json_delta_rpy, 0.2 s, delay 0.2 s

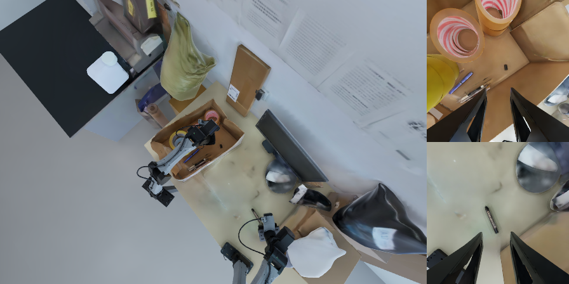R 261 -283 168, 32 22 -92, 73 -68 9, 45. L 434 230 193, 23 -7 -97, 63 -75 21, 40. Camera 265 62 1235, 16 13 -98, 61 -79 0

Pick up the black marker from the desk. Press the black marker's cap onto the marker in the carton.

{"right": {"position": {"x": -1.4, "y": 1.8, "z": -18.6}, "rotation": {"roll": -0.5, "pitch": -0.2, "yaw": 4.0}, "grip": 0.45}, "left": {"position": {"x": 9.1, "y": -9.8, "z": -22.3}, "rotation": {"roll": -1.1, "pitch": 1.8, "yaw": 2.5}, "grip": 0.42}}
